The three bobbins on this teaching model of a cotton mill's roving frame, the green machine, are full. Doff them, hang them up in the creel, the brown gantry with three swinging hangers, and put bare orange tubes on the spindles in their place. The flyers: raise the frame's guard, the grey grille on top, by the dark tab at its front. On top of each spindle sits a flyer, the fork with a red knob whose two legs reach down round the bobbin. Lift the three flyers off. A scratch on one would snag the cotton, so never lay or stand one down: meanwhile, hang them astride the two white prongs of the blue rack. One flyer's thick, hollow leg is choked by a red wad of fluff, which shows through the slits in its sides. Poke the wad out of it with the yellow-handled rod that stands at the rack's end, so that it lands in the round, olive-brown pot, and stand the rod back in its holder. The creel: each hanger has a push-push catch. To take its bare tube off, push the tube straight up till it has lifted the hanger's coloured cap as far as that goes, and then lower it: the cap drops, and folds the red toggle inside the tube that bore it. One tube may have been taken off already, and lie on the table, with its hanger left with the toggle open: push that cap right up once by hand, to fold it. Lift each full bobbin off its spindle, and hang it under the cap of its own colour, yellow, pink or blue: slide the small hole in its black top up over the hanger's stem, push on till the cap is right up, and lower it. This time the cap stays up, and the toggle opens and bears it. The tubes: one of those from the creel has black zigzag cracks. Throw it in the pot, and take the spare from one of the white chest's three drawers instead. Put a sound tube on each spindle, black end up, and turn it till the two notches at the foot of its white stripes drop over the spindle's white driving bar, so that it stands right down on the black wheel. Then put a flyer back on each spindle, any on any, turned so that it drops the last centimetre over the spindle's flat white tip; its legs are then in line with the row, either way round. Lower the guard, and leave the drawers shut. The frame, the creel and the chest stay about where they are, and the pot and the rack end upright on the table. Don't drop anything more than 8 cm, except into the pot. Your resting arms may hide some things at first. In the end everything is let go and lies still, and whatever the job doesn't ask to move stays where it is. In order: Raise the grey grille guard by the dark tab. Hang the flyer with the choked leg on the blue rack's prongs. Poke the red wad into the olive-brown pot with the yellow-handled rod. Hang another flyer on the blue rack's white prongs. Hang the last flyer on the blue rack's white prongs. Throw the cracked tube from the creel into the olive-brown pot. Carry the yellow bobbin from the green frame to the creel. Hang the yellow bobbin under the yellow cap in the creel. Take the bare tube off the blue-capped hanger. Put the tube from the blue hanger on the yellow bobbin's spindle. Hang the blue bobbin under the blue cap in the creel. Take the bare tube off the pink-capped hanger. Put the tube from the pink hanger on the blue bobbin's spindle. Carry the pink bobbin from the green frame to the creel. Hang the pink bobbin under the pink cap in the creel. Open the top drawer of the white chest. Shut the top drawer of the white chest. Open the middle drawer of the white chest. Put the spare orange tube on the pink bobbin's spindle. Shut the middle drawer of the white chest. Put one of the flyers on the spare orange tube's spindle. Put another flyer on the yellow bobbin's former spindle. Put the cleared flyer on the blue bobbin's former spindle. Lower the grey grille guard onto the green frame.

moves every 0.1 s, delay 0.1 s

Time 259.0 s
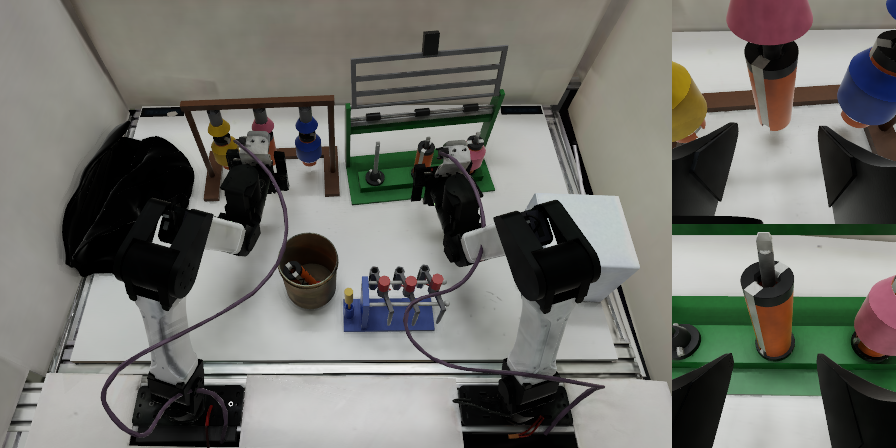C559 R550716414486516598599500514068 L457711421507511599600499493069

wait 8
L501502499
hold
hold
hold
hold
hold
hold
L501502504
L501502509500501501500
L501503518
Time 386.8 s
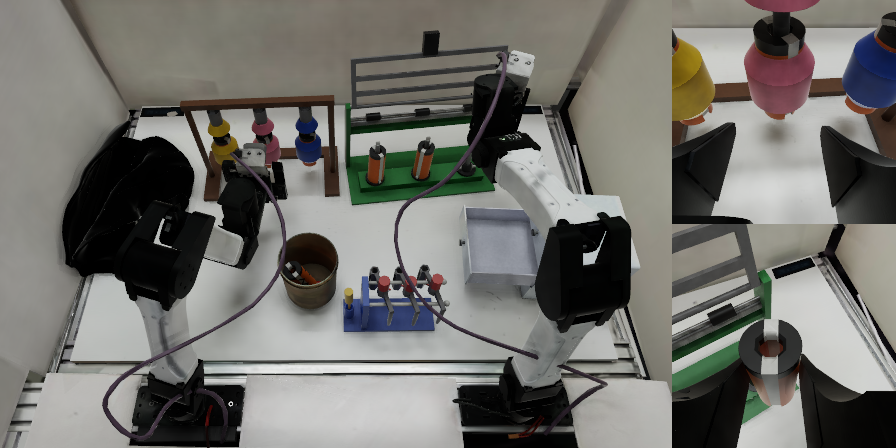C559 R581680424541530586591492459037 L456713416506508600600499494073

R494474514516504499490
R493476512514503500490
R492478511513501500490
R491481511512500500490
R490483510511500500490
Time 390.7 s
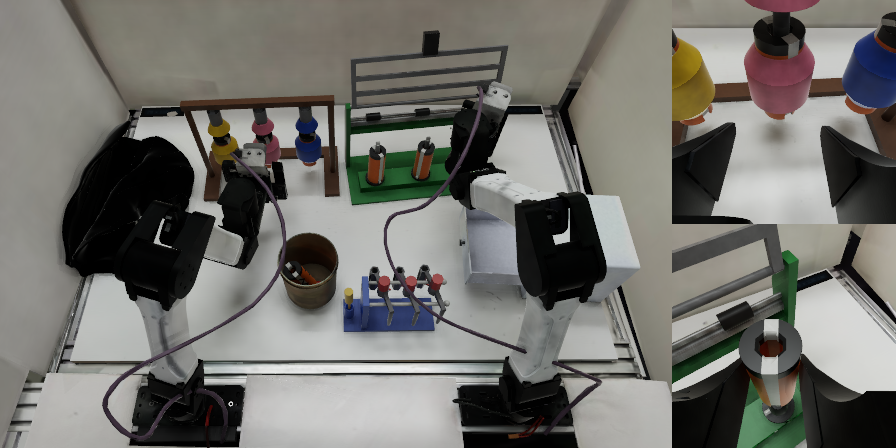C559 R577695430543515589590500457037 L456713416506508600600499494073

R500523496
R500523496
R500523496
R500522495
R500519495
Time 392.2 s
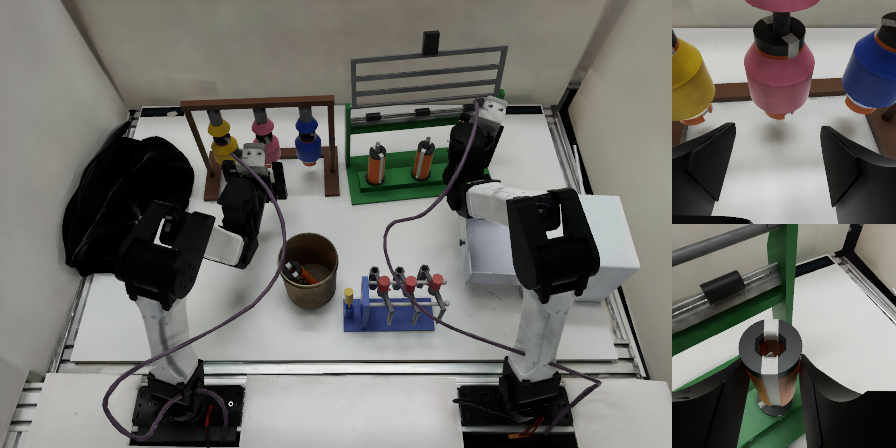C559 R577703429543516589590498457037 L456713416506508600600499494073

R499502500501501500508
R499504499
R499508499
R498511499
R498512500
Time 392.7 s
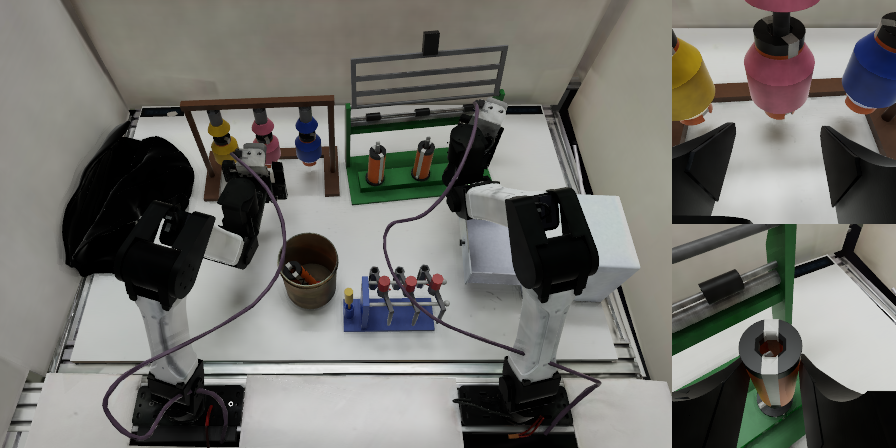C559 R578704429544515589590499456038 L456713416506508600600499494073

R498512500
R498512500
R499513500
R499513500
R499512500
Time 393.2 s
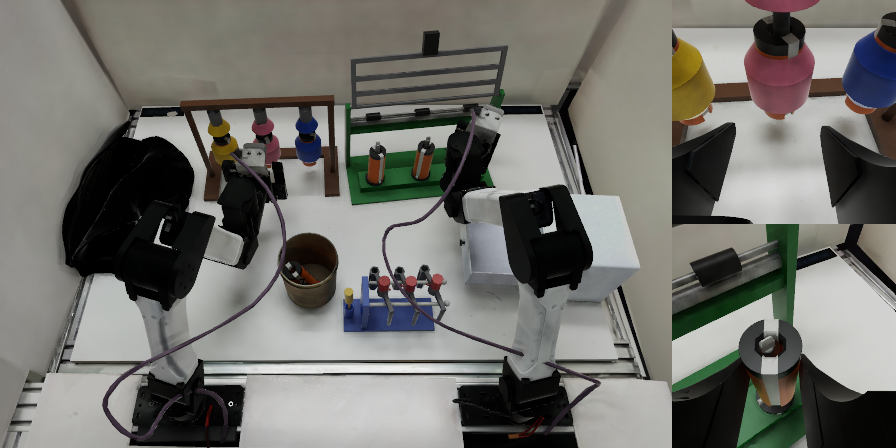C559 R577709429543515589590499456038 L456713416506508600600499494073

R500512500
R500509500
R499508500
R500508501
R499507501
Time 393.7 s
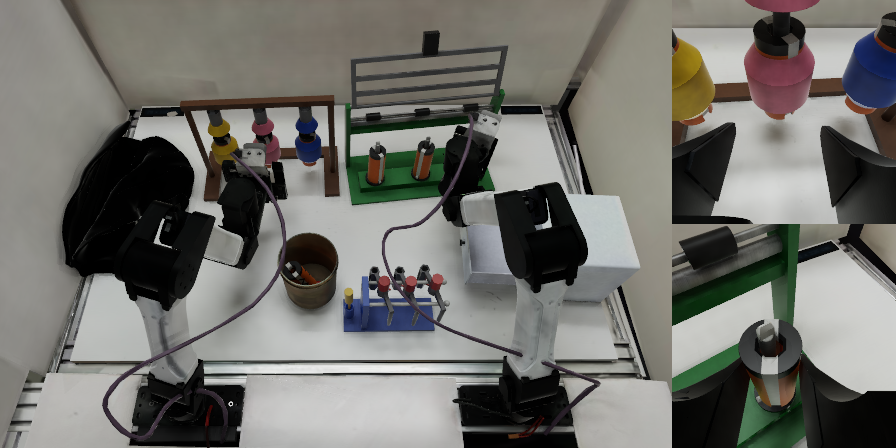C559 R577712429543515589590499456038 L456713416506508600600499494073

R499506500
R500503500
R500503499
R500502499
R500502499
R500502500
R499502500
R499502500
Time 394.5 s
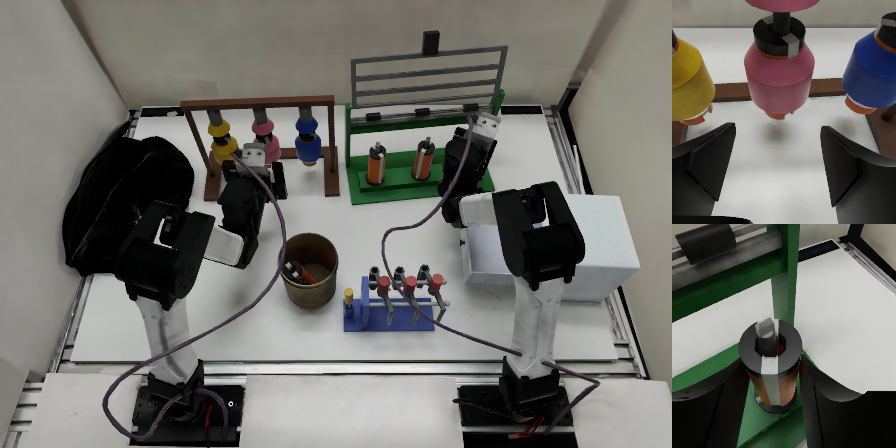C559 R577713429544514589590499456038 L456713416506508600600499494073

R499502500
R499502500
R499502500
R500502500
R500502500
R500502500
R499502500
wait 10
R500501500500499500490
hold
R500501500500499500504
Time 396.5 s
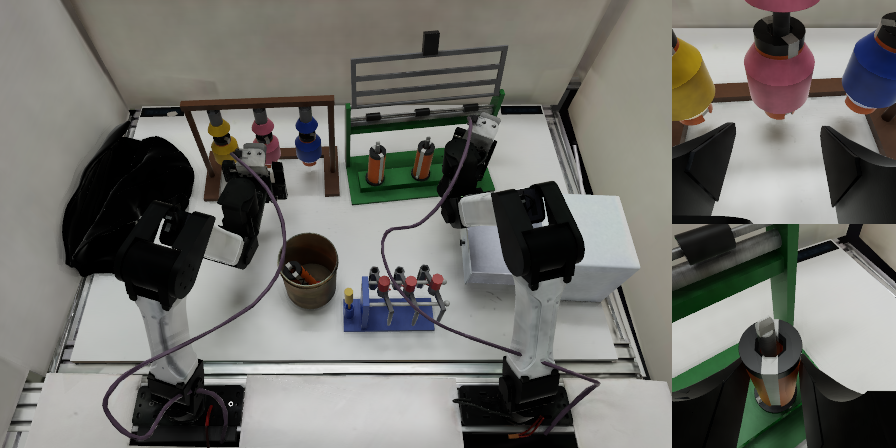C559 R577713429544514589590499455038 L456713416506508600600499494073

hold
R500500500500499500514
R500500500500500500511
R501500500500500500523
R501495500501500500514
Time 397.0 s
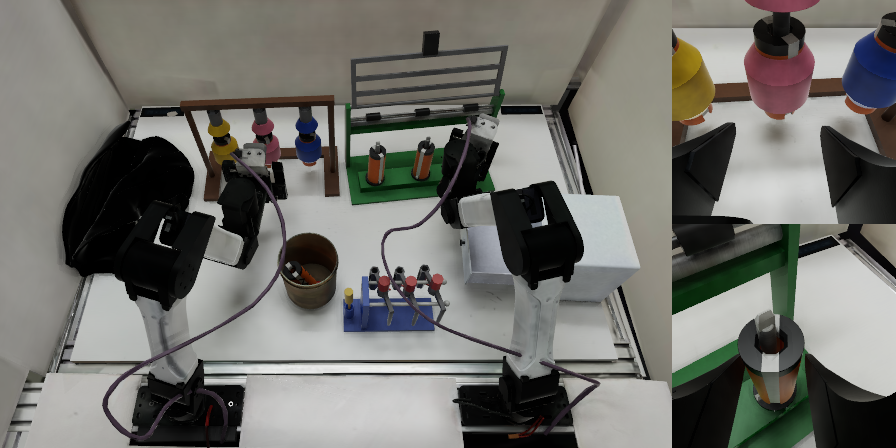C559 R577716429544517588590498456051 L456713416506508600600499494073

R499490501503499501511
R498490502503499501500
R496491503502495501500
R495491504501492502500
R495491503499490502500
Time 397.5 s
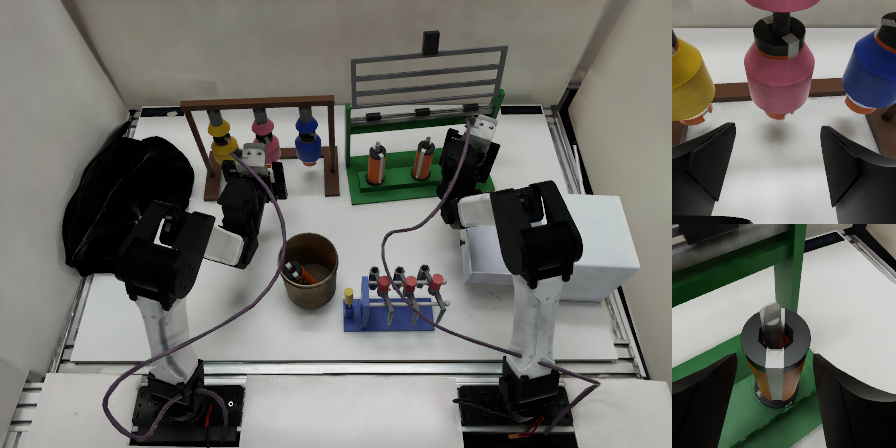C559 R575716430540517590591498460062 L456713416506508600600499494073

R499491502498489501500
R500488501498490501500
R503484501500492501500
R500479502501490502500
R497478503501487502500
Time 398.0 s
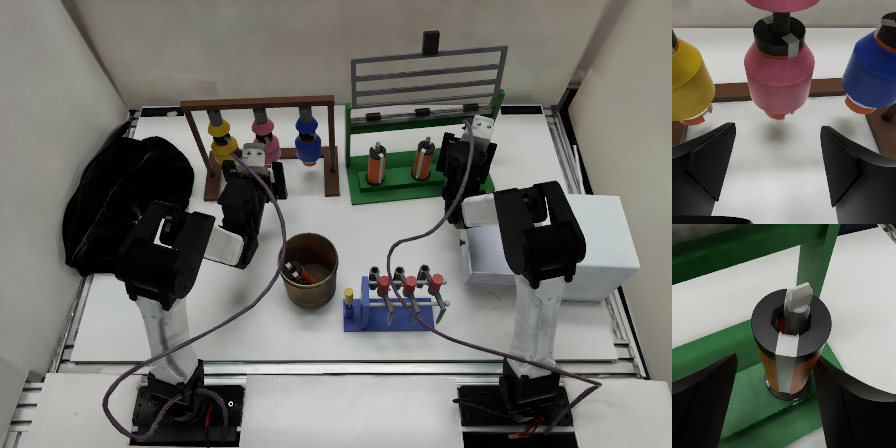C559 R573720430528524593596498471062 L456713416506508600600499494073

R495479502498482502500
R494479502497477501500
R493479501496475500500
R493479501496474500500
R493479501495474499500
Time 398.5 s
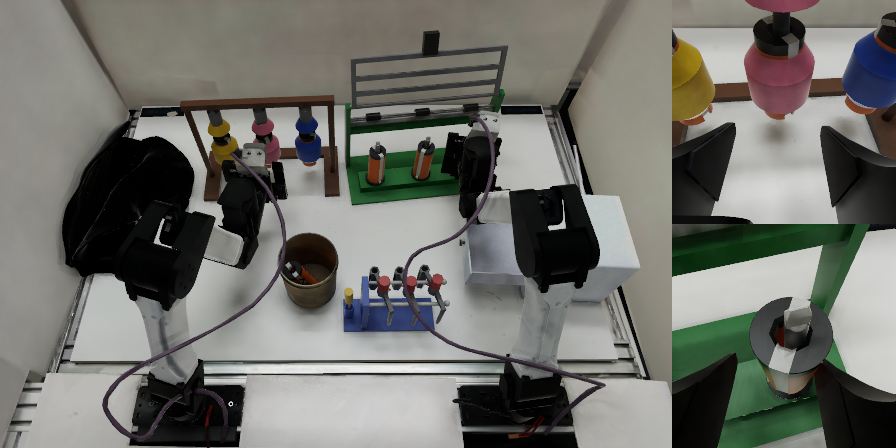C559 R573721430507533594600500492062 L456713416506508600600499494073

R493478502496473498500
R494474503497472497500
R494472504498472497500
R494471503498471496500
R494471503498471495500
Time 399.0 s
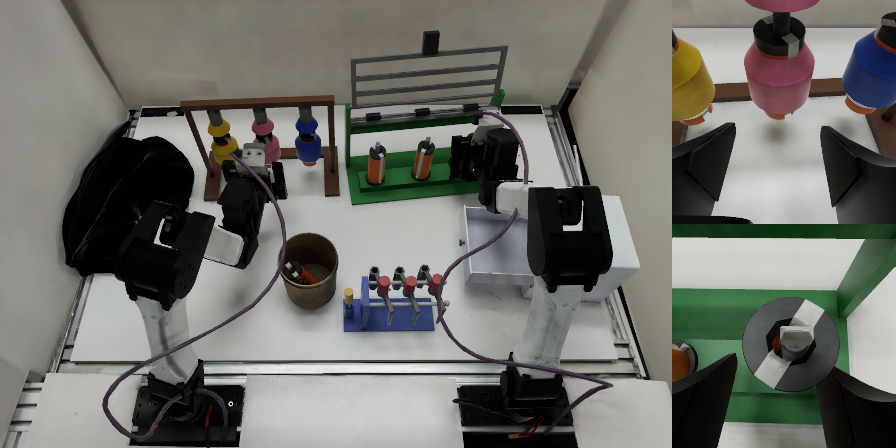C559 R572722430481545587598501521062 L456713416506508600600499494073

R494474502499470495500
R494480500500470496500
R497488498500472497500
R500496497500475497500
R503501498499482498500
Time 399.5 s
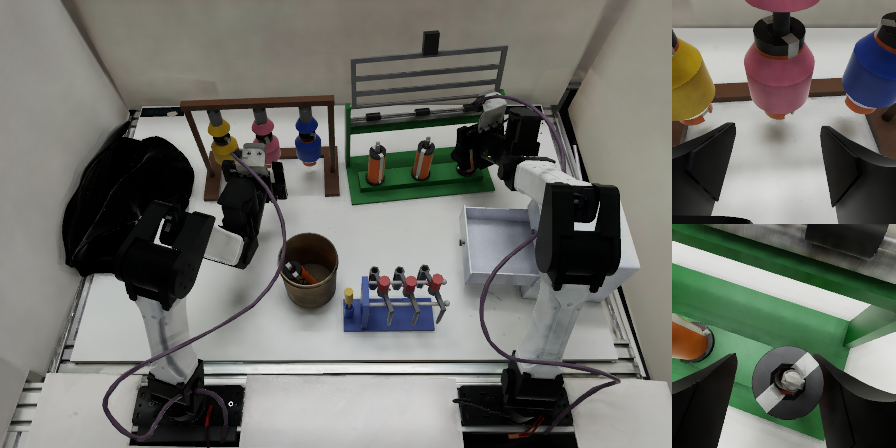C559 R571716431457548576587499549062 L456713416506508600600499494073

R505501499499489499500
R505497501500494499500
R504493503501496499500
R504490505503497499500
R504490506504498499500
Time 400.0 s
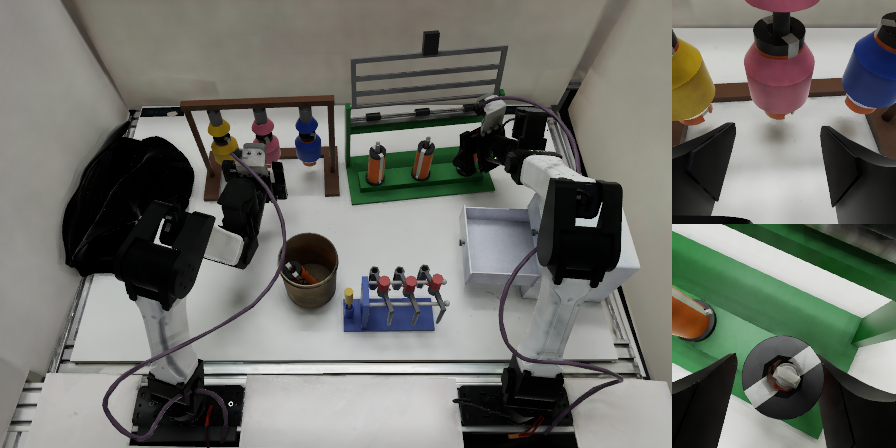C559 R571719429451551571583502556062 L456713416506508600600499494073

R505490505504498499500
R505490505504498499500
R504491505503498499500
R503493504
R501497502
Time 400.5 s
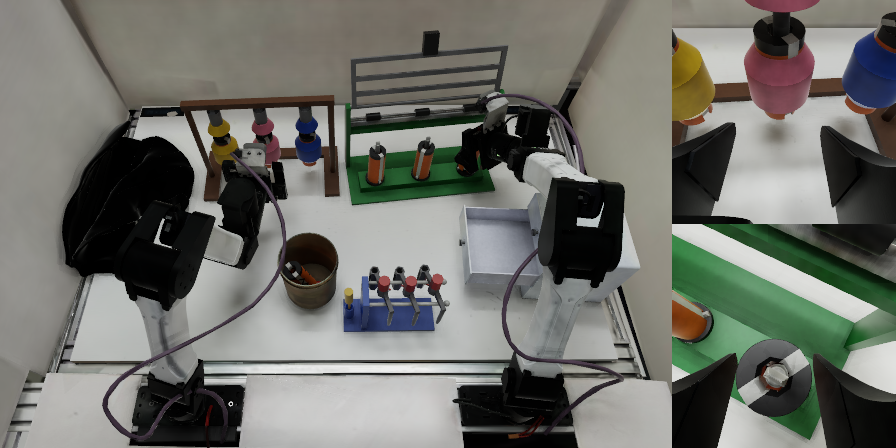C559 R573716431451550571582499557062 L456713416506508600600499494073

hold
R499503499
hold
hold
hold
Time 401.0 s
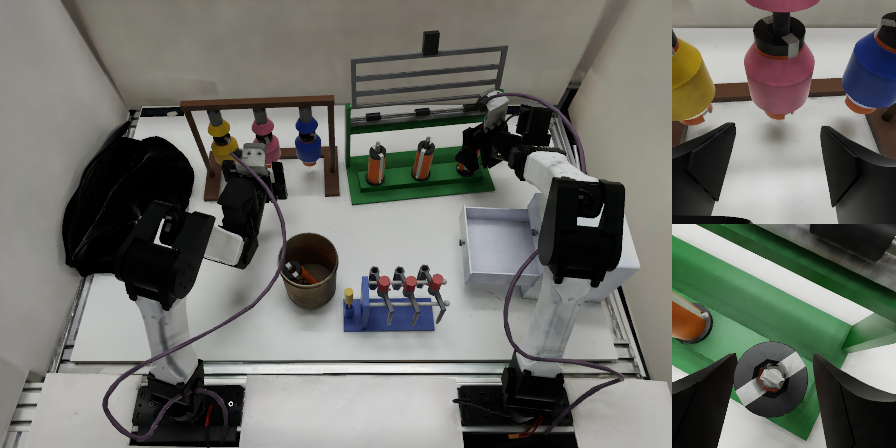C559 R572717431450550571581499558062 L456713416506508600600499494073

hold
R500499500500501500460
R501499500500501500460
R501499500500501500460
R499499500500500501464
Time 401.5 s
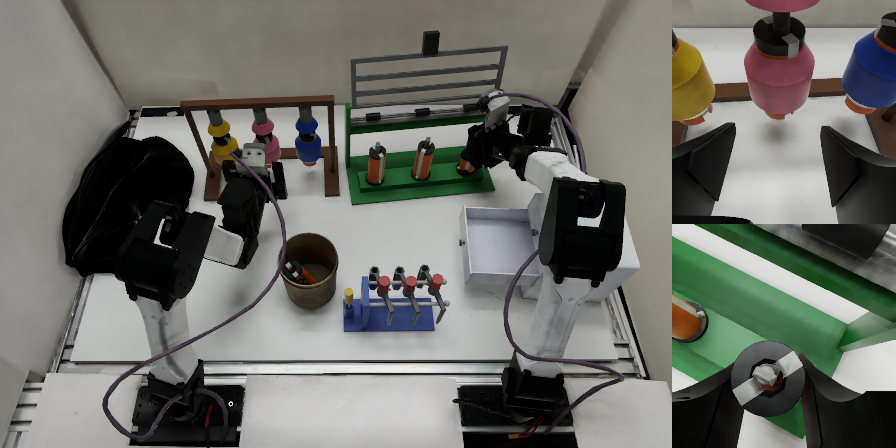C559 R573717431451550571582498557037 L456713416506508600600499494073

R500499500500500501464
R500499500500500501464
hold
hold
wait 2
R502501501499504501508
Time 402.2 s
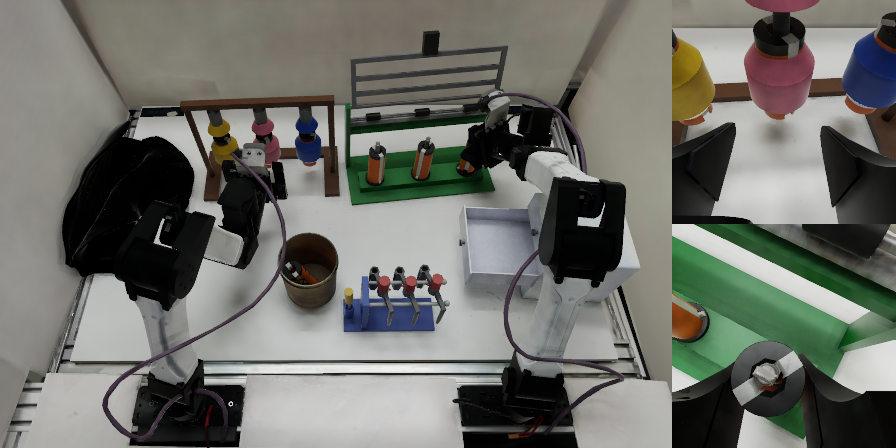C559 R573717431450550571582499558037 L456713416506508600600499494073

R504503502498509501500
R505505502498512501500
R506507503499514500500
R505508502499513499500
R505509501499512498500
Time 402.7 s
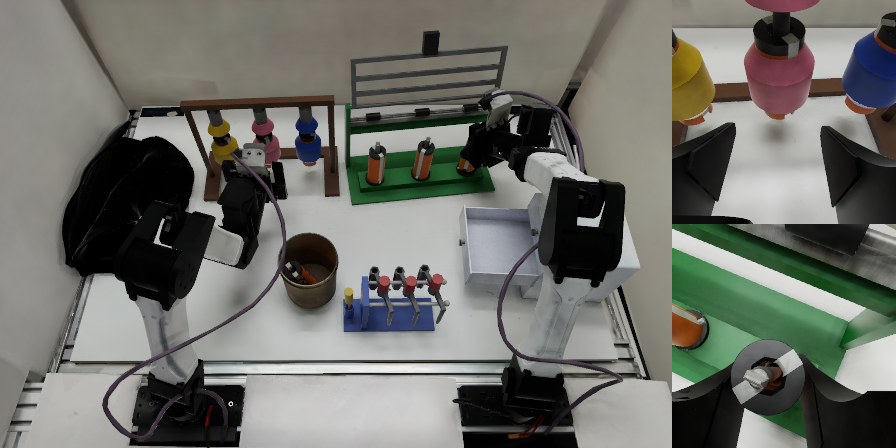C559 R574717432454549574586503551038 L456713416506508600600499494073

R507509500498515497500
R510509501498519497500
R512509501498525497500
R514509501498530497500
R515508501499532497500
